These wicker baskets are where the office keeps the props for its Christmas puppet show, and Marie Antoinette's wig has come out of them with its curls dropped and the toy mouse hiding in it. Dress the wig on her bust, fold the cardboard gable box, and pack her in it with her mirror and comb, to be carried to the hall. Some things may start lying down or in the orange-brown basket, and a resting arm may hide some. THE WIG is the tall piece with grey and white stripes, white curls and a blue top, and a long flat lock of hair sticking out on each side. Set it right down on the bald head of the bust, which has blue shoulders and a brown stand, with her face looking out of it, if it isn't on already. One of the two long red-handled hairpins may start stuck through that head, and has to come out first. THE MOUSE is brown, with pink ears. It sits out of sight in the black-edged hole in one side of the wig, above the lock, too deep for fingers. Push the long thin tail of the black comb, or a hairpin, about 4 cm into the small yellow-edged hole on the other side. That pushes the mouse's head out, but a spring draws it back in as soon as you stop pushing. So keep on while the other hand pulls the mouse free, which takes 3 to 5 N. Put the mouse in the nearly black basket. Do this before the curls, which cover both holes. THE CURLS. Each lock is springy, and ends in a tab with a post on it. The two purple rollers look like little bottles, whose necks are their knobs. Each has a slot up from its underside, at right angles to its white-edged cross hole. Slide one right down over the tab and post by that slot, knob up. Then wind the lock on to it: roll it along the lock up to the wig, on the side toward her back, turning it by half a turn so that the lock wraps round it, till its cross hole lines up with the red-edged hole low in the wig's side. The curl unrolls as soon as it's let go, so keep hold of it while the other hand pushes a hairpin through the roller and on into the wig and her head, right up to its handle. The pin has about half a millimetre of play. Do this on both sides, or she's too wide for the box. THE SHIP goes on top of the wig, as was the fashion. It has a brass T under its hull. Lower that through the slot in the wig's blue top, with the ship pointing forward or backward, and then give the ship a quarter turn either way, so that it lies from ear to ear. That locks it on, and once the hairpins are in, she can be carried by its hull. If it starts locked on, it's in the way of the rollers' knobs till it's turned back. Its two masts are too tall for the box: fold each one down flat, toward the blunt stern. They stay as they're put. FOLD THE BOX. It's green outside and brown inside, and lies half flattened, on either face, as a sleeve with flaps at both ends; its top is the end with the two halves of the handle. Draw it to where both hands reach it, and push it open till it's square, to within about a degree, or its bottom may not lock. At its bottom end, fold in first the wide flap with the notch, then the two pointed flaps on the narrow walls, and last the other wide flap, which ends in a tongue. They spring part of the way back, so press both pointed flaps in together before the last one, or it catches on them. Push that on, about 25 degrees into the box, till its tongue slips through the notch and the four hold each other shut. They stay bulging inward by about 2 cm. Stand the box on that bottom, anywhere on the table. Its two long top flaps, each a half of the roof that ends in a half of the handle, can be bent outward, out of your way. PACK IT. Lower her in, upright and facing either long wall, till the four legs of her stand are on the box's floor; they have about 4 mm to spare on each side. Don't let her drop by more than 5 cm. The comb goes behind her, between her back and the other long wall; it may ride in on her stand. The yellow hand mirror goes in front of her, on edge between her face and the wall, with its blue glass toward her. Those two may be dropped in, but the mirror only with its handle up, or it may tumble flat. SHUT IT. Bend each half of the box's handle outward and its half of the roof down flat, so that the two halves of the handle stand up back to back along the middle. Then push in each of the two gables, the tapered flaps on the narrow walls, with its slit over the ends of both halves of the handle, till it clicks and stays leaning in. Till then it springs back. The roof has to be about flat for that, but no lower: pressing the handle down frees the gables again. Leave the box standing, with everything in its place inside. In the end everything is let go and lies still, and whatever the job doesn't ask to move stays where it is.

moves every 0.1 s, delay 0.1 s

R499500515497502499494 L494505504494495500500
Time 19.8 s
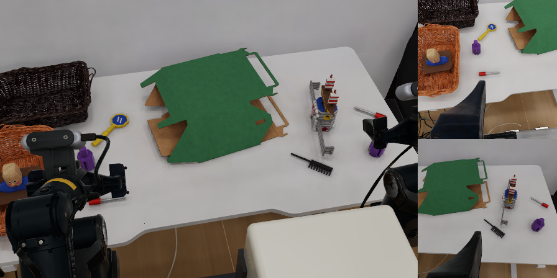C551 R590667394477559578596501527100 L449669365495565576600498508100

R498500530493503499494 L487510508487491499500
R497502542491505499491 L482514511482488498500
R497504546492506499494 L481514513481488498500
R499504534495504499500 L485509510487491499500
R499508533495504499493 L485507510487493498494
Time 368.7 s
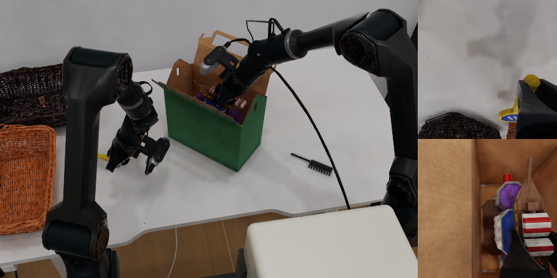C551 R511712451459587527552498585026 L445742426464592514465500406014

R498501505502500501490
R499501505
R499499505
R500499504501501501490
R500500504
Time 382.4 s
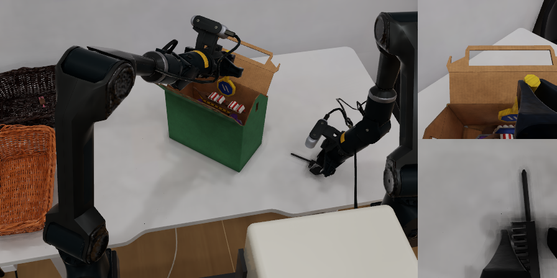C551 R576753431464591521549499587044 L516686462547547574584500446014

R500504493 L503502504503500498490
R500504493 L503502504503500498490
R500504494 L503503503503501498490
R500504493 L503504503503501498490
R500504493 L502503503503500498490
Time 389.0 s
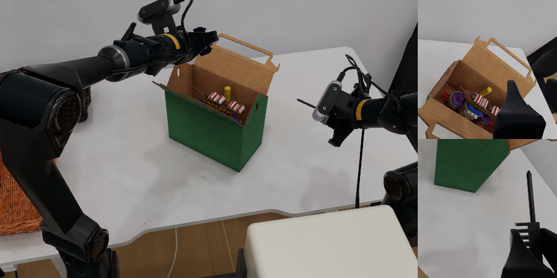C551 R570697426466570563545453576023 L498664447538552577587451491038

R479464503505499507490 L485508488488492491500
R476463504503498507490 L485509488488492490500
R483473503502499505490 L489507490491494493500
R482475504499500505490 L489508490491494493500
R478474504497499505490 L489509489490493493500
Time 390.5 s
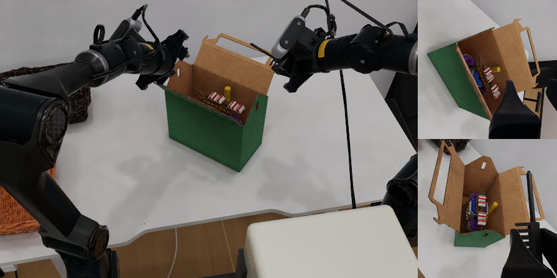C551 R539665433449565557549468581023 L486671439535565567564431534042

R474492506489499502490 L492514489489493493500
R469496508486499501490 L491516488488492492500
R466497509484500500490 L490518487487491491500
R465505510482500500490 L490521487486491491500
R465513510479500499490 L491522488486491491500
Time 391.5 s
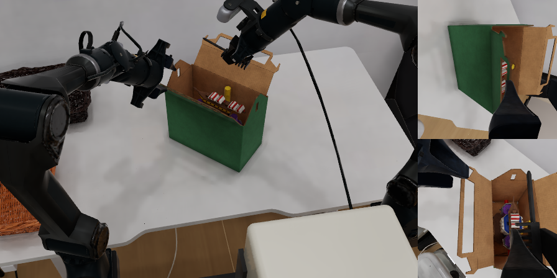C551 R515669442449581527550503586023 L480679435535573558542432560042

R489533507484500497490 L499510493495500499500
R490534508484500497490 L500509493495500499500
R491535506485500497490 L500508494496500499500
R492532503488500497490 L500508494496500499500
R493528501490500498490 L500508494496500499500
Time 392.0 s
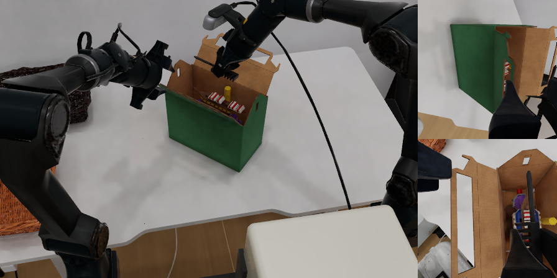C551 R510683445453587510552519583023 L480680435535574558541432561042

R495521500492500499490 L500508494496500499500
R496516498495500499490 L500508494496501500500
R497513497497500500490 L500508494496501500500
R498511496 L501508494496501499500
R498510496 L500508494496500499500
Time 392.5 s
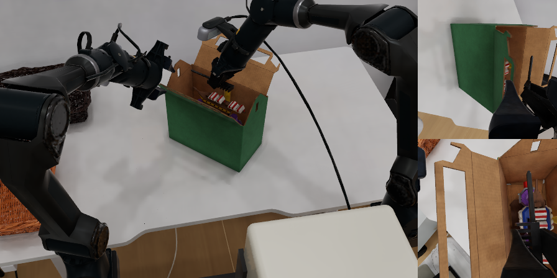C551 R508691445454589504553524581023 L480680434535574558540433562042

R499511496 L501508494497501500500
R499512495 L500508494497501500500
R498511494 L500508495497500500500
R498511494 L499507495497500500500
R498508495 L499507495497500499500
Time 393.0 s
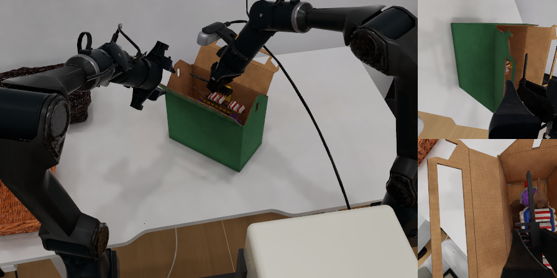C551 R507694445454589504554524581023 L480680434536574557541433562042

R499506495 L499507495497500500500
R500504496 L500507495497500500500
R500503496 L500507495497500500500
R500503496 L499507496497500500500
R500503496 L499507496497500500500
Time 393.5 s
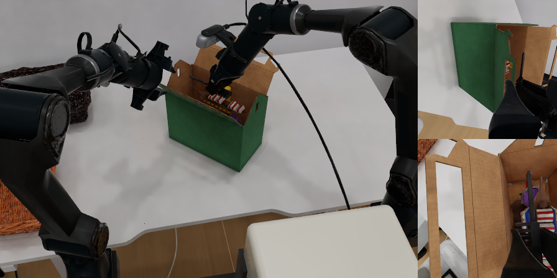C551 R507695445454589504554524581023 L480680434536574557540433562042

R500503496 L499507496497500500500
R500503496 L499507496497500500500
R501503496 L499507496497500500500
R500502497 L499507496497500500500
R500501498 L499506496497500500500
L499507496497500500500
L499506496
L500506496
L500506495
L500506495
L499505496
L499505496
L499505496
L500505496
L500505496
L500505496
L499505496
L499505496
L499505496
R498506499500499501490 L500505496
R496510498501498502490 L500505496
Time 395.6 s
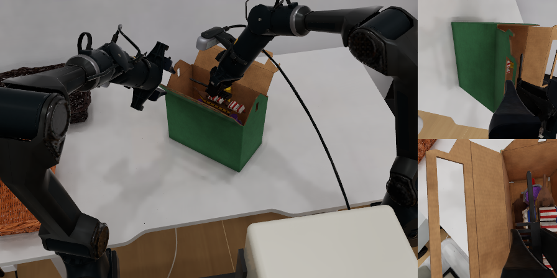C551 R507696444454589503553525581023 L480681434536574557540433562042

R496511499501499502490 L500505496
R496511499 L499505496
R497510499 L499505496
R498510499 L500505496
R499510499 L500505496
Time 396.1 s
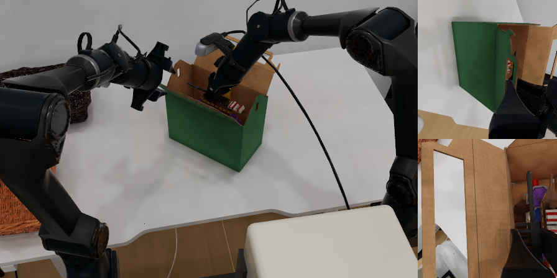C551 R506700443452588503552525582023 L480681434536574557540433562042

R499510499 L500505496
R499509499 L500504497
R499506499 L500504497
R500504500 L499504497
R500502500 L499504497
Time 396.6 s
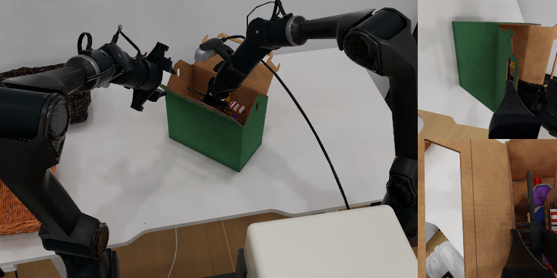C551 R505703442452588503552525582023 L480681434536574557540433563042

L500504497
R500502500500500500514 L500504497
R500502500500500500511 L500504497
R500502500500500500509 L500504497
L500504497
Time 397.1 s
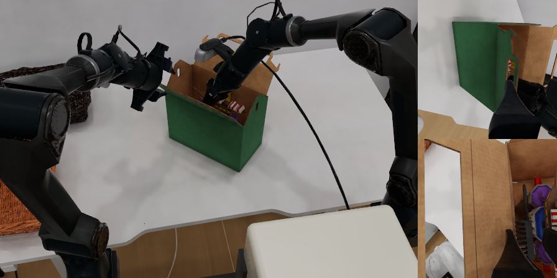C551 R505703442452587504552525582033 L480681434536574557540433563042

L500504497
L500503497
L500502498
L500501499
hold
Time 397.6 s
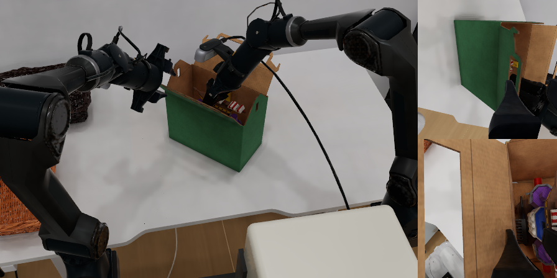C551 R505703442452587504552525582033 L480682433536575555540434563042

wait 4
R505476500
R509453499
R515436502
R518427506501500502500
R526446517501502504500
R531465525501502505500
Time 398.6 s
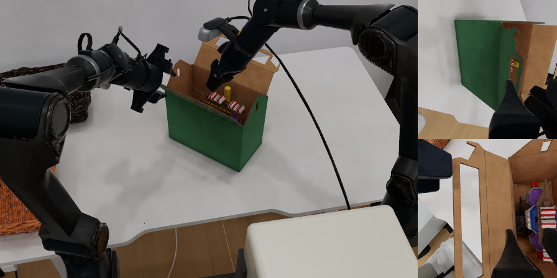C551 R508686442451587503551526582033 L480682433536575555540434563042

R534479531501502506500
R523485522501501505500
R522489522501501506506
R524492524501501507506
R529495528501501508500
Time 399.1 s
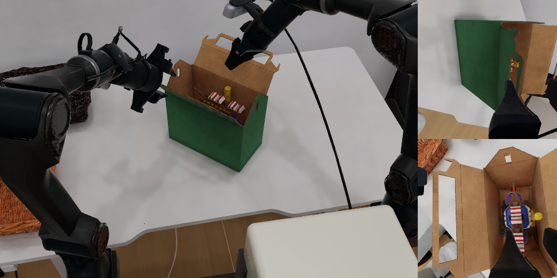C551 R519681453445583505552529580037 L480682433536575555540434563042

R524497522501501506500
R524504521500501505500
R525509522499501505500
R526512523499500506500
R523510519499501505500
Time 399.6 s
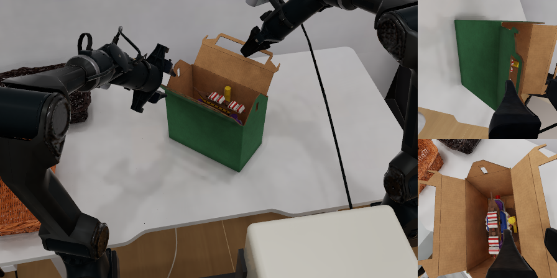C551 R529682464438578509552532580038 L480682433536575555540434563042

R519509515499500505506
R515508512499500504506
R513508510499499504500
R512507509499500503500
R510505508500499503500
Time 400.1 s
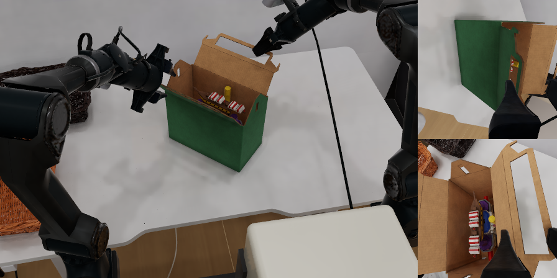C551 R536687471434575511552534578044 L480682433536575555540434563042

R508503506
R507501505500499503500
R506501505
R506500505
R506500505499500502500
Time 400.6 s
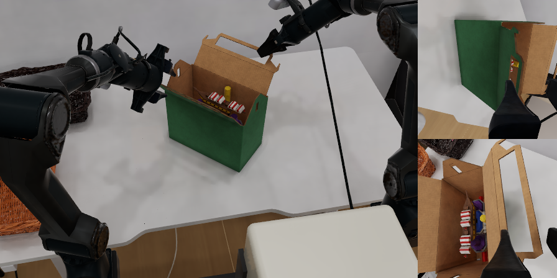C551 R539690473433573511551535578044 L480682433536575555540434563042

R504498504
R502496502
R501495501
R501494501
R501494501
R501494501
R501494501
R501495500
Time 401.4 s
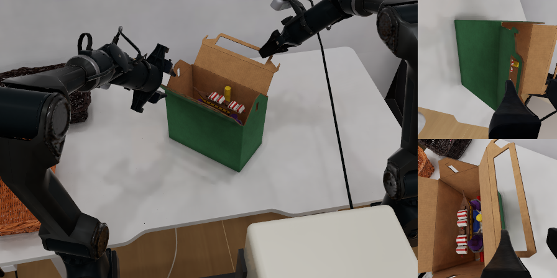C551 R540692474432573511551536578044 L480682433536575555540434563042

R501496500
R501496500
R500496500
R500497500
R501497500
R500497500
R500497500
R501497500
R500497500
R500497500
R500497500
R500497500
R500496500
R501497500
R501498500
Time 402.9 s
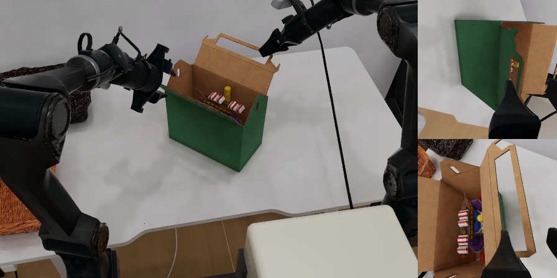C551 R540691474432572511551537578044 L480682433536575555540434563042

hold
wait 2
R495503502 L502507503
R490507503 L504513506501500499500
R486510504 L504518509
R484513505501499500500 L505518511503499499500
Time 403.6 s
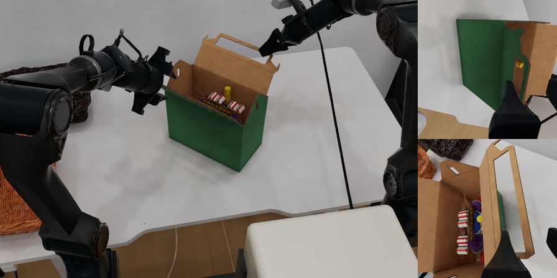C551 R540692475431572510550538578044 L481685434536576554540435564042

R488509505501500500464 L503511509503498499460
R493504504502500500464 L502504506503499500460
R497501503502501500477 L502499503502500500472
R498500503 L502498502501500500492
R498500503 L503499501
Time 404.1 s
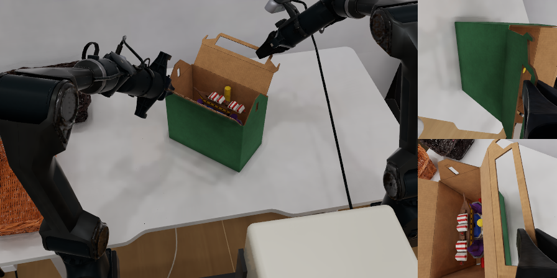C551 R537694475431572509550538578008 L481689436536575556540433563002

R498500502 L503499501
R498500502 L502498501
R495494497 L506495507499499501498
R491488491 L510491513497499502498
R488484484 L513489518496499502498
R486481481 L514490520495500503498
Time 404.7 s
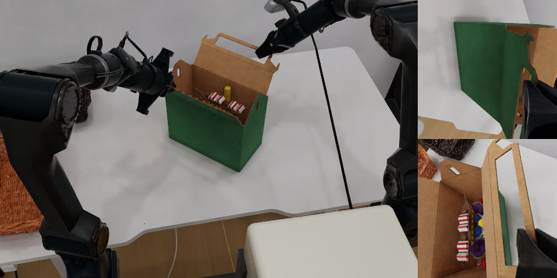C551 R536693474431572509549537578008 L482687438535576555541435565002

R485483479 L514493520495500503498
R485485478 L514496520495500503498
R486490477500501499493 L515499519495500503498
R486494477500501499493 L515500519495500503498
R486497477500501500496 L514503518494499503498
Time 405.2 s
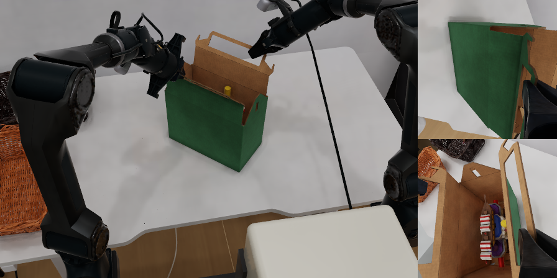C551 R530687466431571510549538578005 L487686446531582549544442569002

R485500476 L514505518494500503498
R485503476 L513507517494500503498
R486506476 L513509516495500503498
R487510478 L511511513495499503498
R488512480 L510513511495499503498
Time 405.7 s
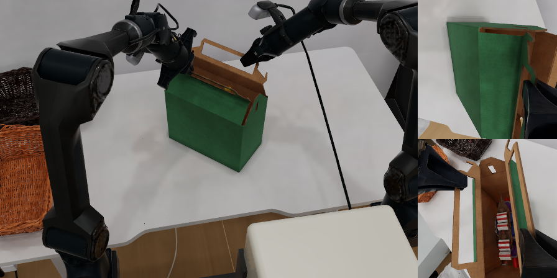C551 R525687458430571510550538578003 L492690453527587541547451574002

R490514483 L509515509494499503498
R492516486 L508516508494500503498
R494511490 L506510504496500502498
R496511492 L504510502497500502498
R497512493 L504509501497499502498
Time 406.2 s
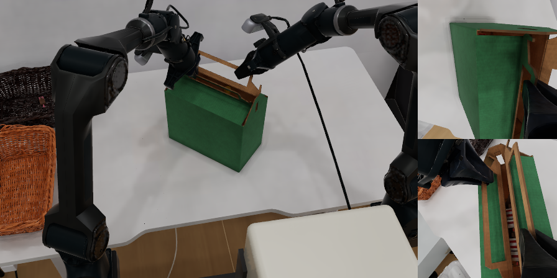C551 R522692453431571510550537578003 L494696456523591535549458577002

R497514494 L504511501496499502498
R498512495 L503508500497500501498
R498512496 L503503500
R499513496 L503500499
R499514497 L503499499
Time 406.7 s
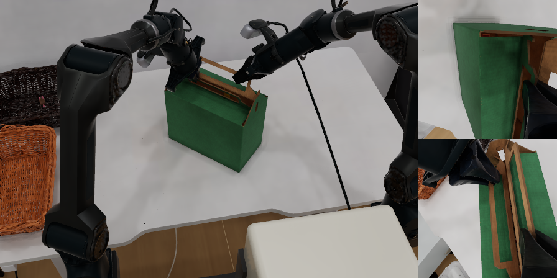C551 R521694451430571510549538578003 L494700457521592532549462578002

R499515497 L503499499
R500513498 L503499499
R500510498 L503499499
R500507498 L502499499
R501506499 L502499499
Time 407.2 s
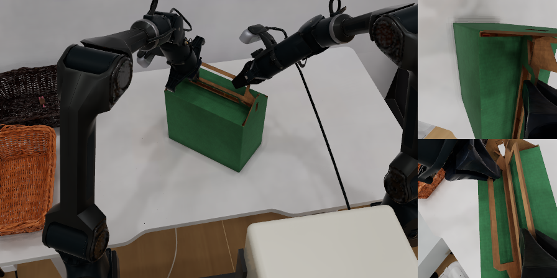C551 R520697451430570510549538578003 L494700457521592532549462578002

R501506499 L502499499
R501506499 L502499500
R501506499 L502499500
R501506499 L502499500
R501506499 L502499500
R501505499 L502499499
R501504499 L502499499
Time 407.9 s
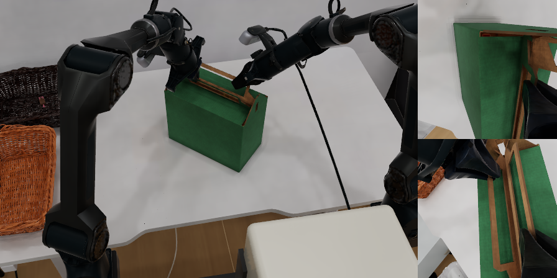C551 R520698451430571510549538578003 L494700457520593532549462578002

R501503499 L502499500
R501502499 L502499499
R501502499
R501502499
R501502499
R501502499
R501502499
R501502499
R501502499
R501502499
R501502499
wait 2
R501503500
R501506500
R501507500
R501508500
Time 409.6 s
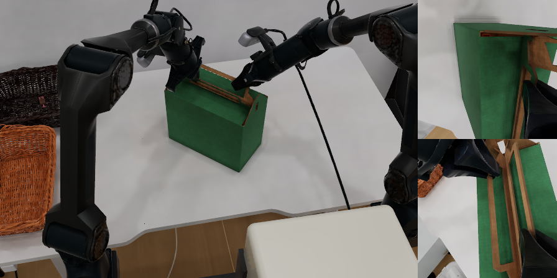C551 R520699450430571511550537579003 L494700457520593532549462578002

R501506500
R501504500
R500502500
hold
R501501501499500499514 L500500500500500500514
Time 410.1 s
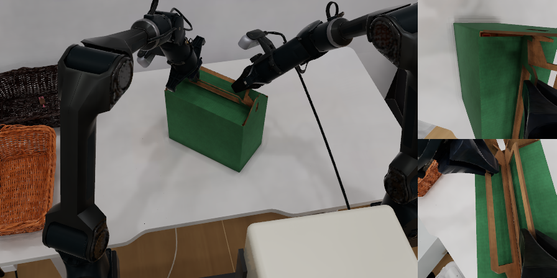C551 R520700450431571511550537579002 L494700457520593532549462578002

R501501501499500500506 L500500500500500500506
hold
R499497501 L495500502
R499497501 L493500503
R499497501 L493500503
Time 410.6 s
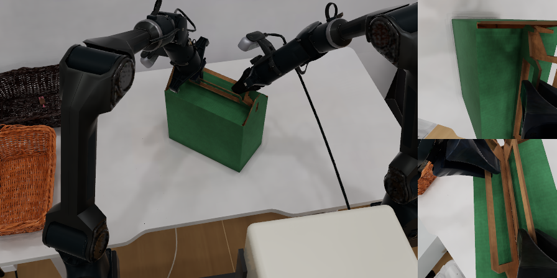C551 R521701450431572510550537578007 L496700456521593532551462578006

R498497500 L493500503
R498497500500500501505 L493500503500498500506
R498497501500500501505 L493500503500498500506
R499497501 L495500502
R499497501 L496500502
R499496501 L497500502
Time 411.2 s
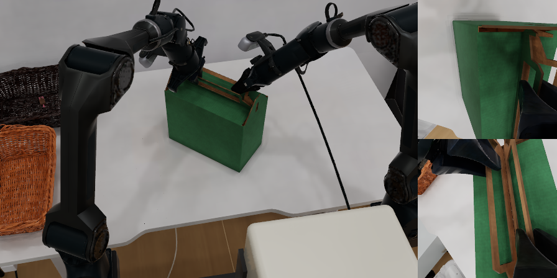C551 R521702450431572510550537578011 L495700456521593532550462578011

R498496501 L497500502
R505486496 L497486501
R512476492 L496472501
R521472487 L484471509
R527472484 L472475519
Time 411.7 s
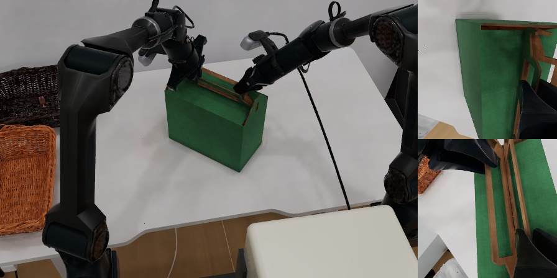C551 R523699449432572510551537578011 L495697455520593530550464579011

R526477483 L467484522
R528482482500499501494 L462491523502500501494
R529484481500498501494 L462497523501501501494
R528486482 L466500522
R522487484 L472501518
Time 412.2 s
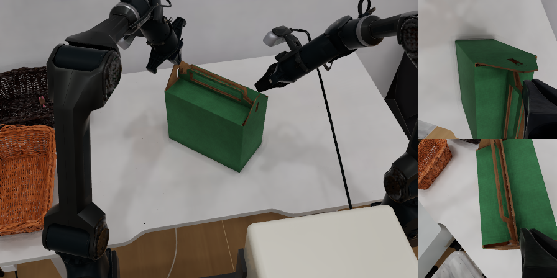C551 R534693443432572511552537577001 L482691463520593532548462579002

R512497490501498501496 L482508512501501500496
R505504494 L491513507
R502508497 L496516506
R500508500 L497517505
R501508502 L496516505
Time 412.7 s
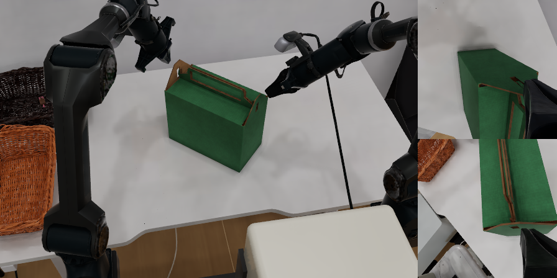C551 R539694439431572509549537579000 L477694466521593532549462579000

R501507502 L496514505
R501506502 L496513505
R500506502 L496512505
R500506503 L496513505
R500504502 L496510505
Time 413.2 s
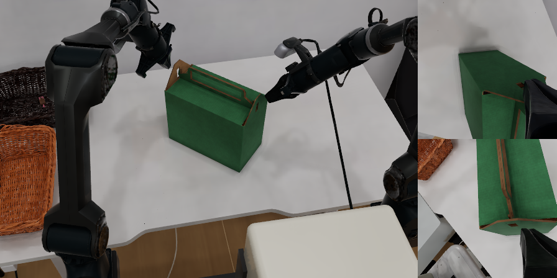C551 R539697439431572509549537579000 L476698466521593532549462578000

R500501502 L496507504
R500498502 L496504504
R500498502 L496503504
R500498502 L496503504
R500498502 L496503504
R500498502 L496503504
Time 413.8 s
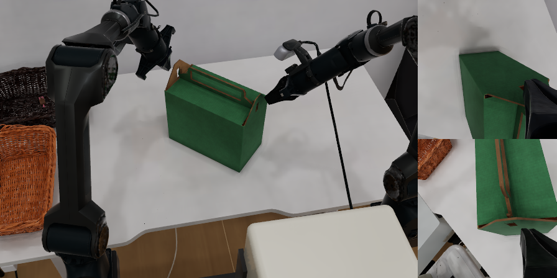C551 R539699439431572509549537579000 L476699466521593532549462578000

R500498502 L497503503
R500498502 L499502502
R500498502
R500498502
R500498501
